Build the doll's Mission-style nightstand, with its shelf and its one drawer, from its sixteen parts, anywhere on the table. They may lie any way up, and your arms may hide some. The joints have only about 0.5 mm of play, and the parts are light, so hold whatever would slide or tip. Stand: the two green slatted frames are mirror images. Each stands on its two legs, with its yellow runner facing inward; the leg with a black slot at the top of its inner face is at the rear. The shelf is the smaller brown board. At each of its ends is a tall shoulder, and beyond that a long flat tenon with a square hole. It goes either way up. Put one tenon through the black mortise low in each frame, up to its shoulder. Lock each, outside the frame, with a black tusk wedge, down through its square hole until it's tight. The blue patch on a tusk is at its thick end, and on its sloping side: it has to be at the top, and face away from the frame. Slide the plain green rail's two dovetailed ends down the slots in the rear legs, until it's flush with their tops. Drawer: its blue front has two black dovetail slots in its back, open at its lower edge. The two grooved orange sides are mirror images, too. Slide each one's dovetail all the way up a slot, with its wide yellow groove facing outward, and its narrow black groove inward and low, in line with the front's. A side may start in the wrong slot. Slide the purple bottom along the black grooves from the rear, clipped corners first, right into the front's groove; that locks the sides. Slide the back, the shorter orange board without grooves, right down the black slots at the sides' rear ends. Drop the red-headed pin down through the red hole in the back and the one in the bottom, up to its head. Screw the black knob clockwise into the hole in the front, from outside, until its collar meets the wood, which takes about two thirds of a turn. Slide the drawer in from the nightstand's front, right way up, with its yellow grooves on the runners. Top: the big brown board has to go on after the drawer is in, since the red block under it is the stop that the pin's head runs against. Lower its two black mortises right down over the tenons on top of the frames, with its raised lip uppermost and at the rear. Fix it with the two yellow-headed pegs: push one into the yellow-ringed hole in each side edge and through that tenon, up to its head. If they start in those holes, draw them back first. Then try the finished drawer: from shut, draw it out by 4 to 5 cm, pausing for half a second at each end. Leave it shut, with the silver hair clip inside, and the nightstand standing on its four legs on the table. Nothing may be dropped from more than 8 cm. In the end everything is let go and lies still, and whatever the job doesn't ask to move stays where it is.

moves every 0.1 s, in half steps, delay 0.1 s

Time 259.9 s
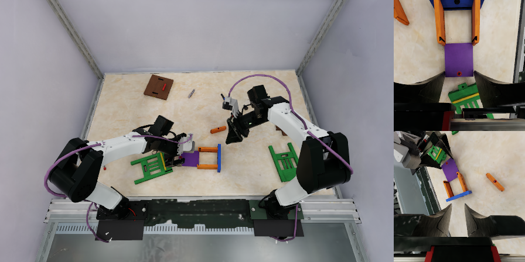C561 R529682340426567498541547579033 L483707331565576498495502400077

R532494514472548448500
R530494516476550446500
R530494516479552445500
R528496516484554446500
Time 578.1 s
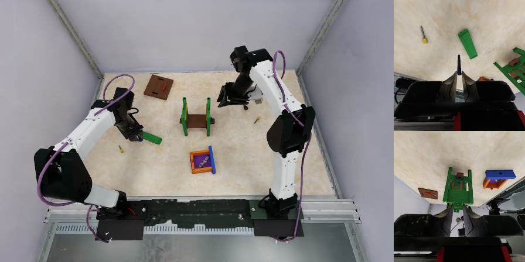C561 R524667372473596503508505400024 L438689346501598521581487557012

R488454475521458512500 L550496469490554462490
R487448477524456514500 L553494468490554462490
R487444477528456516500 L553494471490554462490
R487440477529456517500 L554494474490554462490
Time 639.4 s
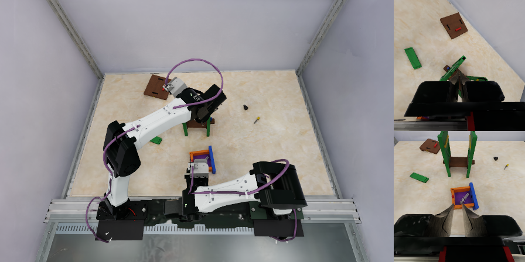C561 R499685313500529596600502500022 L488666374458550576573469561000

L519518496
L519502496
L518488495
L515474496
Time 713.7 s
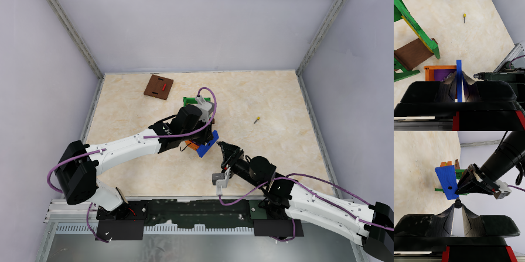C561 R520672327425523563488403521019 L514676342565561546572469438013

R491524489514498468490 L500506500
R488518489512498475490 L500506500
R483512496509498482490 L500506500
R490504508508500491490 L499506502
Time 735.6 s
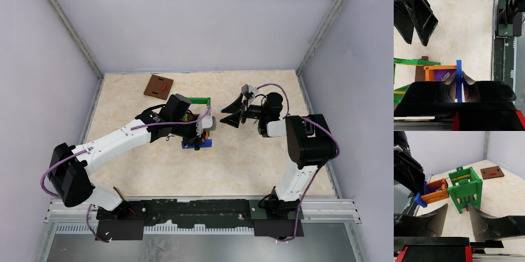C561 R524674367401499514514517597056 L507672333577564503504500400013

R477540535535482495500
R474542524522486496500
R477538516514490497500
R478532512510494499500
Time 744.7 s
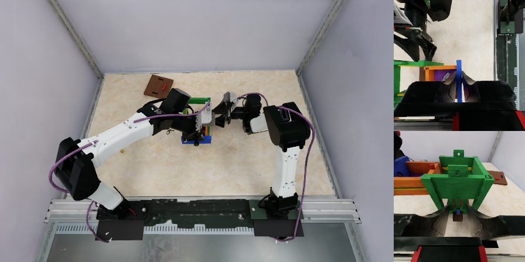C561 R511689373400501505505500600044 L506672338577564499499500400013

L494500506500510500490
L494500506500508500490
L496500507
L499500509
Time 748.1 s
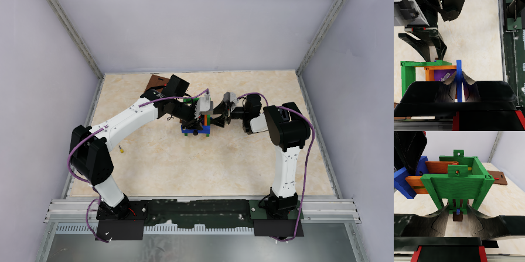C561 R511689373400501505505500600044 L506672349577564496494500400013

hold
L501500503
L500500507
L501500513
L500500514
L502500516
L501500513
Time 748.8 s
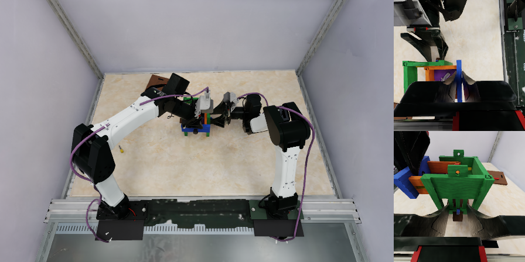C561 R511689373400501505505500600044 L506672351577564496494500400013

L501500513
L500500514
L502500511
L502500508
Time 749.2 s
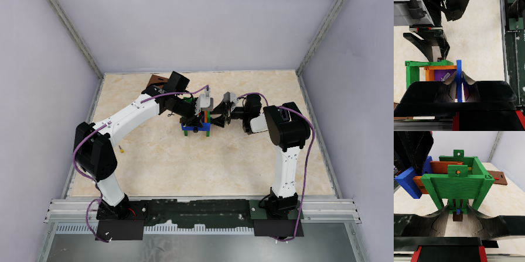C561 R511689373400501505505500600044 L506672352577564495494499400013

hold
hold
hold
L502500501502500501514
L502500501502500501513
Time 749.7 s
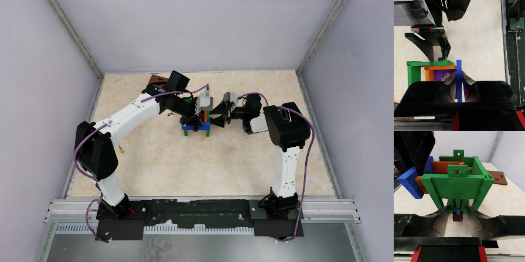C561 R511689373400501505505500600044 L506672353577564495494499400013

L502500501502500501512
L500504500
L498508499
L498508499
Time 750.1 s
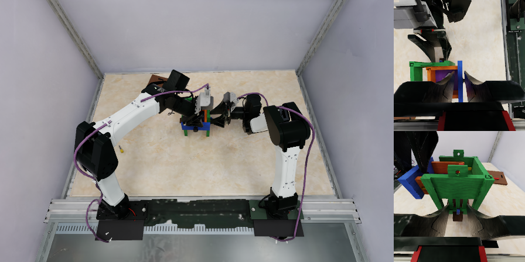C561 R511689373400501505505500600044 L506671353577564496494501400025

L498508499
L497498498
L496488499
L496476499
L497464498
L496460495
L493464493
R500500500500500500515 L491480492495498504500
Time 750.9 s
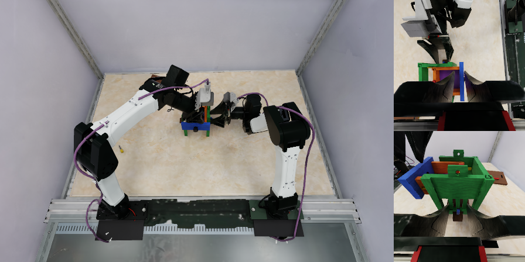C561 R511689373400501505505500600044 L507664355578562497494503400025

R500502500500500500515 L491494492494498506500
R500500500502500501513 L491504492494498506500
R499496504506500502500 L493504493494498506500
R499494504509500501500 L493502496
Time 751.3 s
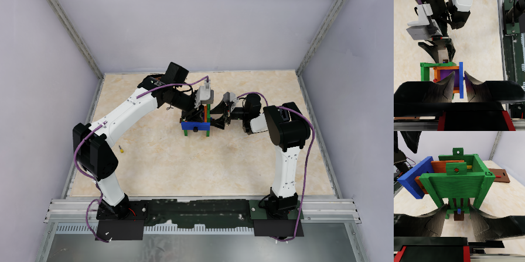C561 R511690372400501505505504600058 L507663354578563497494502400025

R499494504511500502500 L495502497
R499494504511500502500 L495502497
R508490506509500501500 L497502498
R517484504
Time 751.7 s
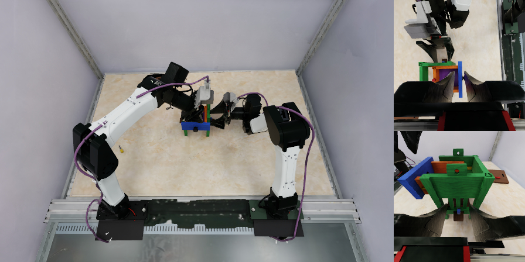C561 R511690372400501505505501600058 L506663353577564496494500400025

R523476501
R526470498
R526466493
R515464488
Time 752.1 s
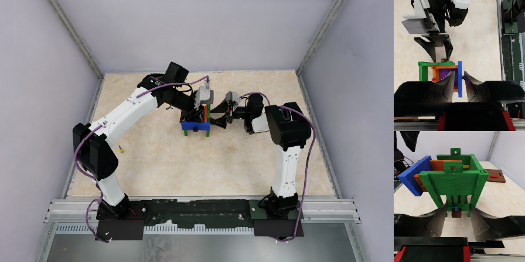C561 R514690374400501507507502600058 L506663353577564496494500400025

R511460488504494501500
R509462487504494501500
R513462487
R516462487
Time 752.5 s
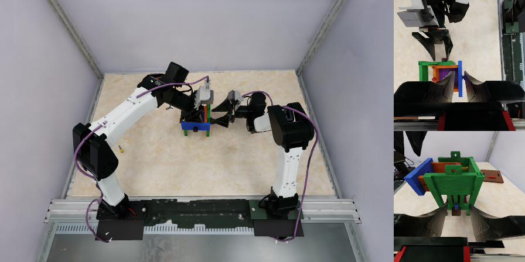C561 R515688374400500507507501600058 L506663353576564496495500400025

R515462488
R511466488
R504472486
R502476487
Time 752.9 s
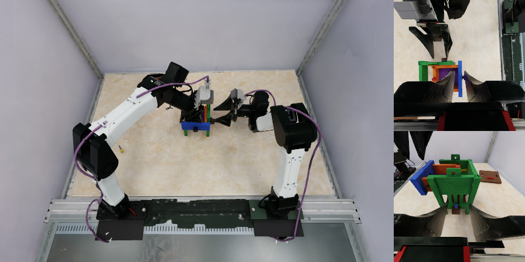C561 R517686374400500508508501600058 L506663353576564496495500400025

R502476487
R501476488
R501476488
R501476491
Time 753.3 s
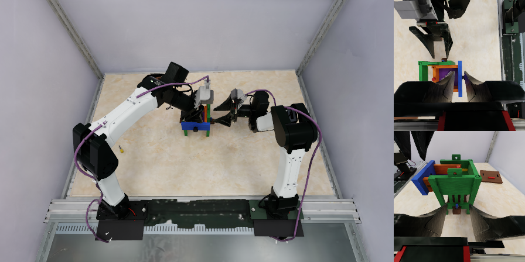C561 R517684373400500506506501600058 L506663353576564496495500400025

R502486494
R502496497
R501506498
R500506500
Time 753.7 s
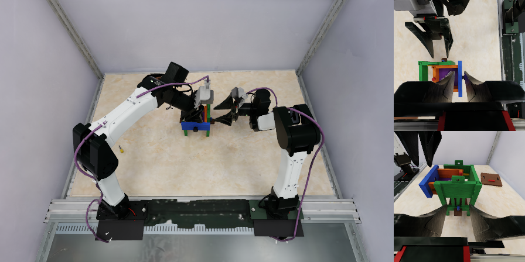C561 R518682372400500505505500600058 L506663353576564496495500400025

R499504502
R499504502
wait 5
L492488502
L483476503
L476464503
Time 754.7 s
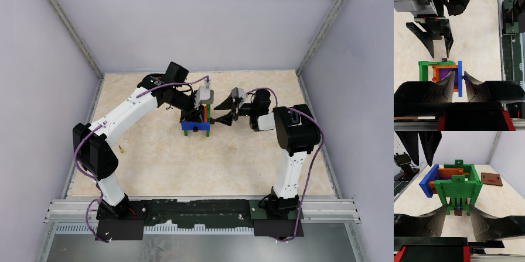C561 R518682372400500505505500600058 L506662354577564496495500400025

L468460500
L442450514500494500500
L418440529500486500500
L411450546500478500500
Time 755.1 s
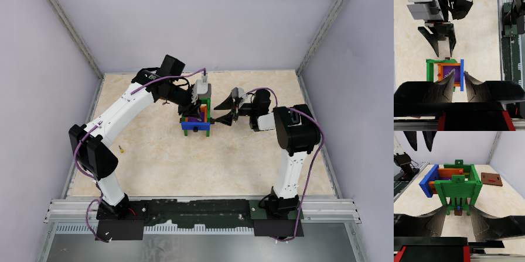C561 R518682372400500505505500600058 L503656356577564500498502400025

L414462553503472499500
L429482549501472498500
L436496553503470499500
L438500564506464499500
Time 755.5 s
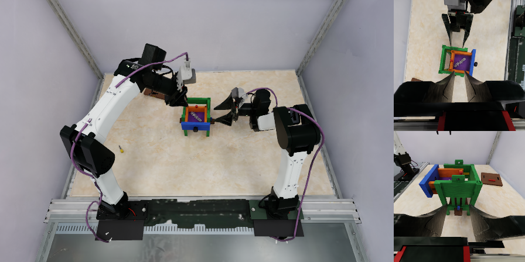C561 R518682372400500505505500600058 L491651366577563511512503401025

L445500564508464498500
L443510570508460498500
L444512576508458498500
L449510572510460499500
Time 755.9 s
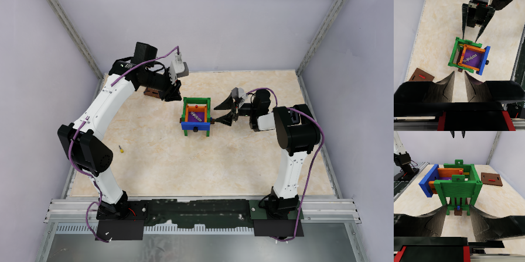C561 R518682372400500505505500600058 L483654377573563526530505405025

L448510578511458498500
L450520582511458498500
L453524577509460497500
L450532582510458499500
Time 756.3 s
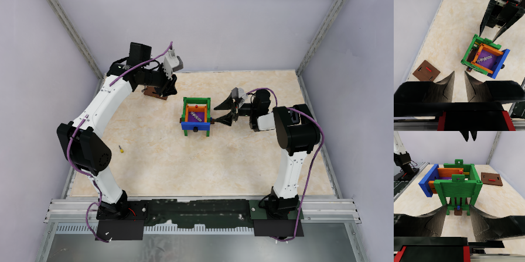C561 R518682372400500505505500600058 L477655387567561541546509412025

L450540589510456499500
L453544584508458498500
L451550588508456498500
L448550588508454498500
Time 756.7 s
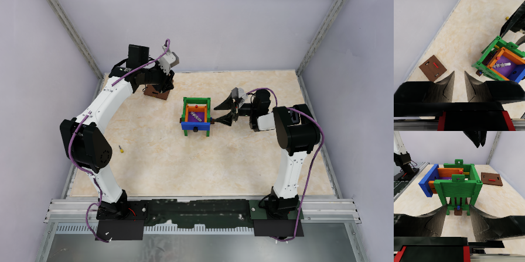C561 R518682372400500505505500600058 L473659396560560553559511420025

L450542585508456498500
L450546585508456498500
L448548585511454498500
L450546582511456498500
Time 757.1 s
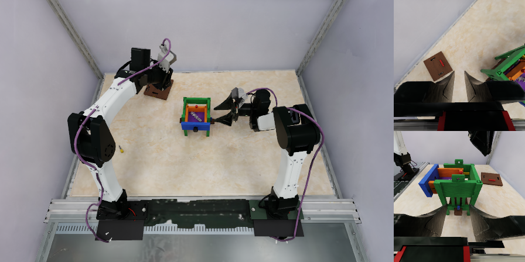C561 R518682372400500505505500600058 L469666407550558564573512432025

L447550583511456498500
L447552583511454498500
L447550583511454498500
L448548585514454497500
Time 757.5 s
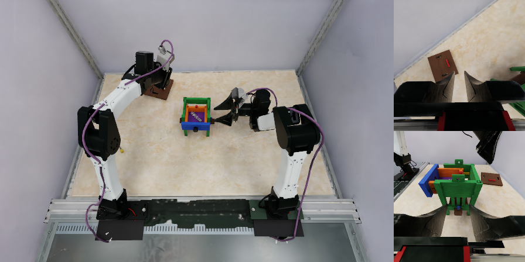C561 R518682372400500505505500600058 L464676417538557573583514446025

L448540585517454497500
L450526585518458498500
L454516580521460497500
L458510570521466497500
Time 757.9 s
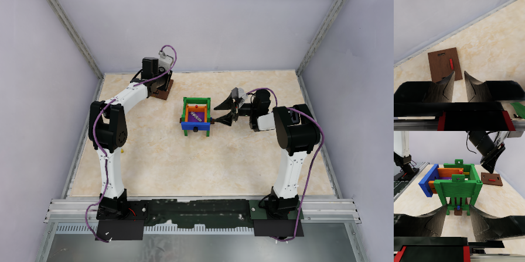C561 R518682372400500505505500600058 L461689426525557578591514461025

L460508560518470498500
L464502550516474498500
L470498538516480498500
L474496528514484497500
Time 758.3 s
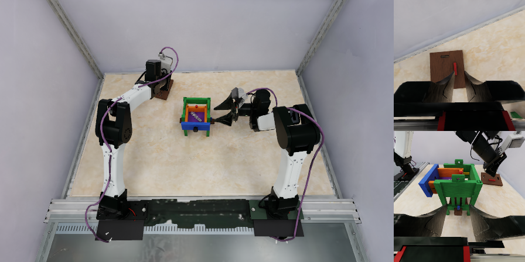C561 R518682372400500505505500600058 L458695433516555582595515472025

L478494522513488499500
L481502518510490499500
L481512514507492500500
L482518509506492502500
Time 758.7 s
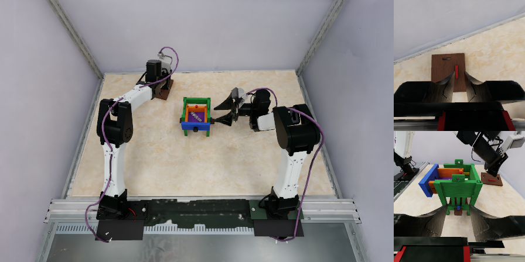C561 R518682372400500505505500600058 L458695435515552584595515474025

L483518508506492502500
L482514505504492501500
L481514504504492501500
L477516502502492501500
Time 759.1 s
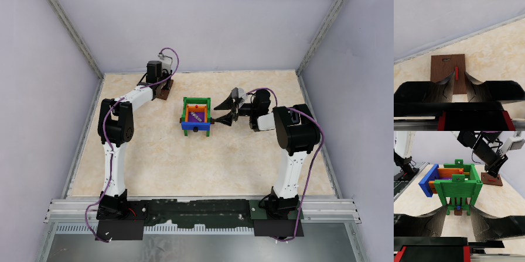C561 R518682372400500505505500600058 L458696436515550585595515474025

L478516500502492501500
L478516500502492501500
L478514500502494501500
L481512499501494503500
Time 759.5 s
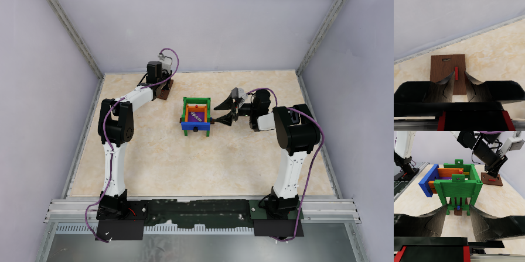C561 R518682372400500505505500600058 L458697435514550585596515475025

L486504503
L491498503
L493498503
hold
